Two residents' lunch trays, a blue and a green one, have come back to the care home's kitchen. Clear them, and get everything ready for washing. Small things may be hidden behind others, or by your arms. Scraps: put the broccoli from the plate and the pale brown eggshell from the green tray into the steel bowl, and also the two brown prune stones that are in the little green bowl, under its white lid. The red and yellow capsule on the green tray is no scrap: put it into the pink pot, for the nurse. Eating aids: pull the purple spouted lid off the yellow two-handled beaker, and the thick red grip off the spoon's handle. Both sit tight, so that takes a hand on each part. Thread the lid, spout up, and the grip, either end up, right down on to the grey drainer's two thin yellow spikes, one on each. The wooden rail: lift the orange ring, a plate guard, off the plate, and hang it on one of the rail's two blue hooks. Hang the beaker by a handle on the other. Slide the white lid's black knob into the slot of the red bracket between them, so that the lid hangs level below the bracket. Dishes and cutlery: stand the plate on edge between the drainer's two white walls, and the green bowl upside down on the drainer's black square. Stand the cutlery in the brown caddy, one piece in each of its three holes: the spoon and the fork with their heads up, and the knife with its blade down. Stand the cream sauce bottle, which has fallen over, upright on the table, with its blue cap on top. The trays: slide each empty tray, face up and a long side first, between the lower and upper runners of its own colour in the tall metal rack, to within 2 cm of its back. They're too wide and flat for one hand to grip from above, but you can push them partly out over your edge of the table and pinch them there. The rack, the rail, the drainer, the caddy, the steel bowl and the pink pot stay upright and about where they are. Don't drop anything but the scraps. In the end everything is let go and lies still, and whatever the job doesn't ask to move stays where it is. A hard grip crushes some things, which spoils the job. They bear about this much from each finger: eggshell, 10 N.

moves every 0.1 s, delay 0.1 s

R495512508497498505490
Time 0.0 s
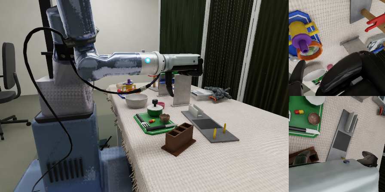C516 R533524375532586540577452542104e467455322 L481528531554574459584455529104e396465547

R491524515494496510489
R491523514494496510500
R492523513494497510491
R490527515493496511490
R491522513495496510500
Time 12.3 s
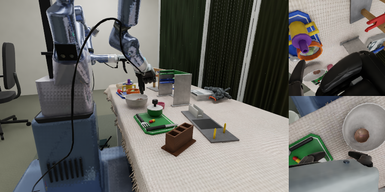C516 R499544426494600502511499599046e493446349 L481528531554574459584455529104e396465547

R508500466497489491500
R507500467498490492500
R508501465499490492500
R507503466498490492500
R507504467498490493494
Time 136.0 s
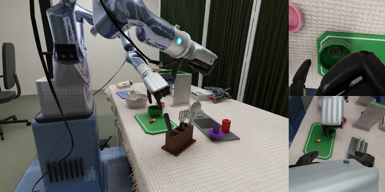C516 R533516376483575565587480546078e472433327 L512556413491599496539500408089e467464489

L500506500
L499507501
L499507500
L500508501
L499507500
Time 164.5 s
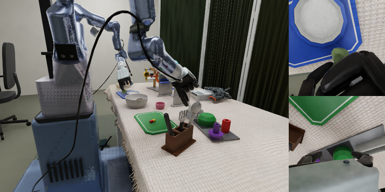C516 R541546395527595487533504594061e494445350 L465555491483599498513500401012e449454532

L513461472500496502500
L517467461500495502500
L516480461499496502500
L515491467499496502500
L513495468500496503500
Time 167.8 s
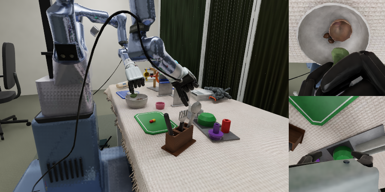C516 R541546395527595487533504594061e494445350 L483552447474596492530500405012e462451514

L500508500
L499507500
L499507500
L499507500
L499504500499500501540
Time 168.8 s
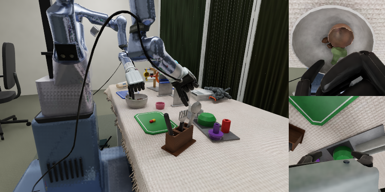C516 R541546395527595487533504594061e494445350 L483557447474596491531499405042e462454514

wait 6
R493502500500495501470 L500485500
R485504500499490502470 L500470500
R484506500498489502493 L502467500
R482506501499487503500 L501483501
R478507501499484504500 L500496500
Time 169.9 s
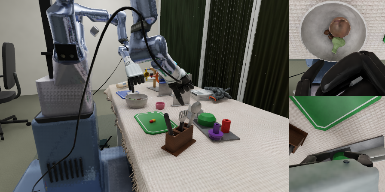C516 R535548395525596490518506598028e494446351 L484546447474596491530499405042e462447515

R476508501498482503500
R476508502498482503500
R475508502499482504500
R475508501499483504500
R475507501499483503500
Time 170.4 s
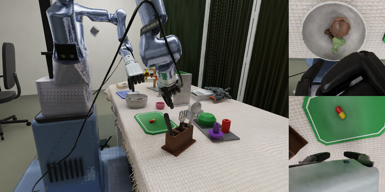C516 R523552395520598494487509599028e495450353 L483546447474596491531499405042e462446515

R476507502499483504500
R478507502498484504496
R481506501499486502500
R484505501499489502500
R491503500499494502500
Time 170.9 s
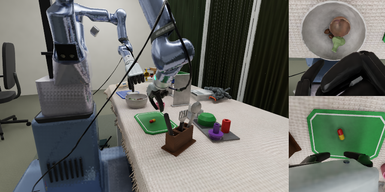C516 R512556395516599497462509592028e496454356 L483546447474596491531499405042e462446515

R493502501500495501500
R492502501500495501500
R491503501500495502500
R493502501500495502500
R492502500499495501500
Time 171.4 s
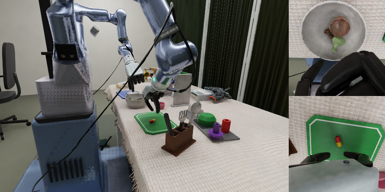C516 R509557396514599498454509588027e496456358 L483546447474596491531499405043e462446515

R492502500499495501500
R493503501500495501500
R496502501
hold
hold
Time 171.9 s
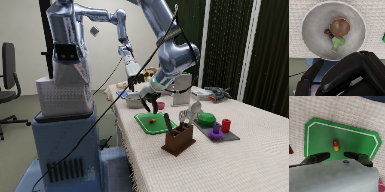C516 R507557396513599498449509585027e496459359 L483546447474596491531499405043e462446515

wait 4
R501506500
R502513499
R502514500
R502511501
R502509502500501500500
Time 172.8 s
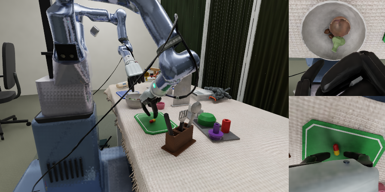C516 R507563395513599498448509585027e496464359 L483546447474596491531499405043e462446515

R502505501
R503504501
R503506501
R502506502
R502506502
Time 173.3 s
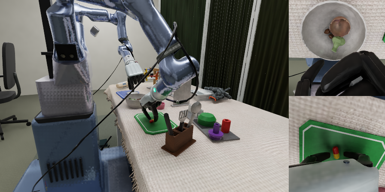C516 R507566395513599497449509585027e494468359 L483546447474596491531499405043e462446515

R502505501
R501502501501501500476
R501502501500501499476
R502500501500500499495
R502500501500500500495
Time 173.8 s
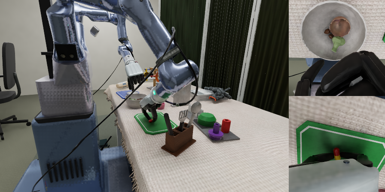C516 R507567395513599498449508586011e494470359 L483546447474596491531499405043e462446515

R502500501500500500495
hold
hold
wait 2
R501489502 L499495515501495499518
R502477504 L499491529501490498518
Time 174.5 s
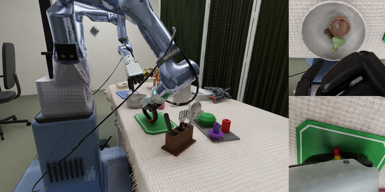C516 R507566396512599498449508586011e494468359 L483545449475597491532499405051e461445517

R504472505500501499494 L500490536501488499510
R502483504 L500494523501492500500
R504492515501503500494 L500497523501492500516
R508495526502504500494 L498498530501490499516
R511494532502505500494 L499498538501487499508
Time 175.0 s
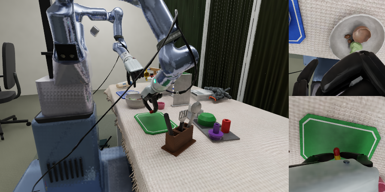C516 R509558403513599499452507588011e497458361 L483543464479597489548501412070e454441526

R507497520501503500494 L499498524500492499500
R507499520501503499494 L500502524500492499514
R509500527501504499494 L499504530501490498514
R510498534502505500494 L498506537502488499508
R506499521501503500494 L498503522500492500500
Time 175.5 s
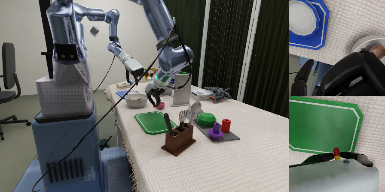C516 R514557416513599500459505591011e499457367 L483543480484598487563501422081e447442534

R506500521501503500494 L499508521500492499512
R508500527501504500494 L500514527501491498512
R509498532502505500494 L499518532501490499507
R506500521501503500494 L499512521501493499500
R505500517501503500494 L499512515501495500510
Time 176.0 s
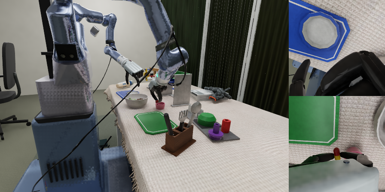C516 R517557428513599501464503593011e499457372 L482549492487598487574500432092e441447539

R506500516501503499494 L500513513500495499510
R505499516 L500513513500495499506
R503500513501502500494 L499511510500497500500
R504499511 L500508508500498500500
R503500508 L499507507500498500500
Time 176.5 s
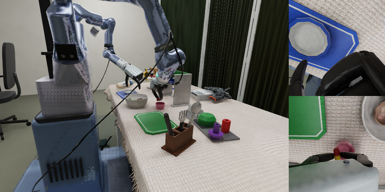C516 R519557435514599502467502595011e499458375 L483555497489598486578500437099e439452540

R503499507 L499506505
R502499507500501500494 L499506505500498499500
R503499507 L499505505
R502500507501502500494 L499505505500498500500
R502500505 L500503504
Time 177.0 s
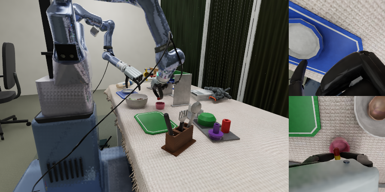C516 R520557439514599503469502595011e499458376 L482557500490598486580499440099e438455541

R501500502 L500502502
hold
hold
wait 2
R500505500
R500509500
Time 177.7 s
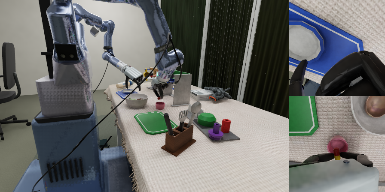C516 R520558439514599503470502595011e499459377 L482557500490598486580499440099e437455541

R499509500
R500505500
R499505500
R499506499
R499507499
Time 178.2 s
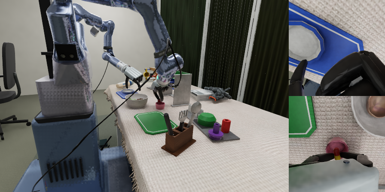C516 R520561439514599503470501595011e499463377 L482558500490598486580499440099e437455541

R500507499
R499505499
R499502499500499500514
R499501500500499500514
R499501499500500500509
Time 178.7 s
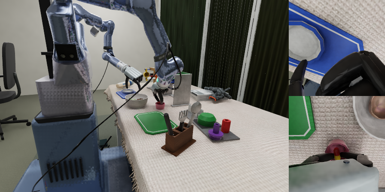C516 R520563439514599503470501595013e498465377 L482558500490598486580499440099e437455541

hold
hold
hold
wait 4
R500482500 L494487509500496500500
R500465500 L488474517500493500500
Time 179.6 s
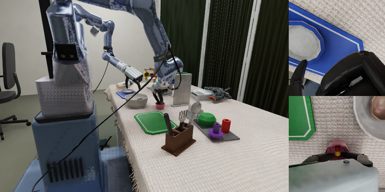C516 R520561438514599502470502595013e498463377 L481556501490598485581499441099e436454542

R501474504 L485481525501490500500
R499493502 L485494525501490500500
R498501500 L485500521500492501500
L493499511500496500500
L496504506500497500500
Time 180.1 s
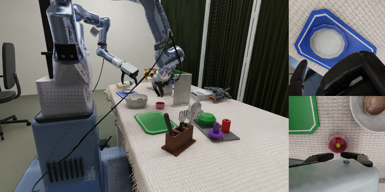C516 R520554439514599503470501595014e500456376 L475551512492599485588500453099e429450545

L496509505500497500500
L496510507500497500500
L497507506
L498506504500498499500
L497506503
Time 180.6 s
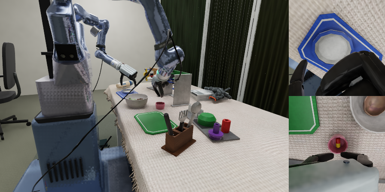C516 R520554439514599503470501595014e500456376 L473555514493599485590500457099e427453546

L498505504500498500500
L498504504
L498505503
L499503502
hold
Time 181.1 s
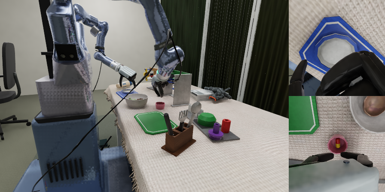C516 R520554439514599503470501595014e500456376 L471558516493599484591500458099e426456546

hold
hold
L500506499
L500510499500499500500
L499511498
L500506500
